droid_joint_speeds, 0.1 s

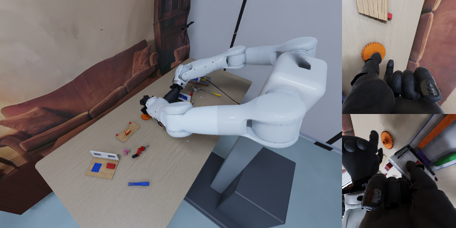R joints -25 -73 2 -52 -101 -36 -43, 508 42 106, 0 5 -100, -2 -100 -5, 4, tips 16 -140 182, 9 -155 184, -6 -136 119, 4 -135 105, 26 -135 103. L joints 19 -71 23 -48 57 2 2, 649 127 58, 16 20 -97, 77 -63 0, 33, tips 13 132 192, 17 175 190, -2 143 106, 14 142 90, 40 133 86. Camera 75 610 843, 39 -54 -75, -81 -59 0

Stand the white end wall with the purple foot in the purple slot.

[0.00, 0.00, 0.00, 0.00, 0.00, 0.00, 0.00, 1.00, 0.000, 0.000, 0.000, 0.000, 0.000, 0.000, 0.000, 0.000, 0.000, 0.000, 0.000, 0.000, 0.000, 0.000, 0.000, 0.00, 0.00, 0.00, 0.00, 0.00, 0.00, 0.00, 0.63, 0.000, 0.000, 0.000, 0.000, 0.000, 0.000, 0.000, 0.000, 0.000, 0.000, 0.000, 0.000, 0.000, 0.000, 0.000]
